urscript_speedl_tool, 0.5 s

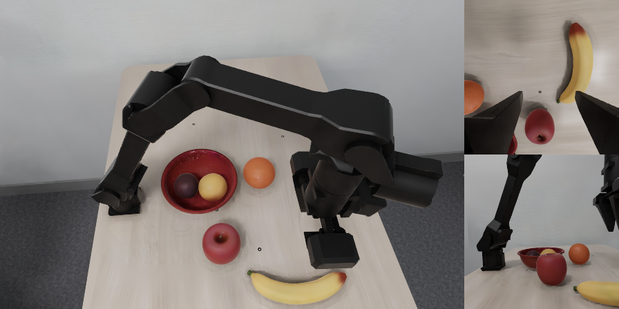R 128 500 223, -6 100 -2, 5 -2 -100, 60. Camera 633, 0 80 60, 100 0 0

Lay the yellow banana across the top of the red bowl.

speedl(in_tool([-0.019, 0.139, -0.007, 0.05, 0.11, -0.01]), a=5)
rq_move(79)
